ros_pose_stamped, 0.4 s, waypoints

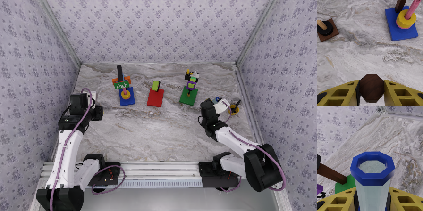R 325 -292 133, 85 -35 -40, -52 -70 -49, 27. L 250 310 199, 64 1 -77, 2 -100 0, 24. Camera -169 -1 957, 50 0 -86, 0 -100 -1
right_pose: {position: {x: 0.3253, y: -0.2918, z: 0.1325}, orientation: {x: -0.743, y: 0.385, z: -0.546, w: 0.048}}
right_gripper: {position: 0.0268}
left_pose: {position: {x: 0.2498, y: 0.3104, z: 0.1993}, orientation: {x: -0.940, y: -0.011, z: -0.342, w: 0.003}}
left_gripper: {position: 0.0241}

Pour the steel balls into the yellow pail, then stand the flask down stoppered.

right_pose: {position: {x: 0.3105, y: -0.2382, z: 0.1314}, orientation: {x: -0.813, y: 0.230, z: -0.528, w: 0.089}}
right_gripper: {position: 0.0148}
left_pose: {position: {x: 0.2498, y: 0.3103, z: 0.1993}, orientation: {x: -0.940, y: -0.011, z: -0.341, w: 0.003}}
left_gripper: {position: 0.0126}
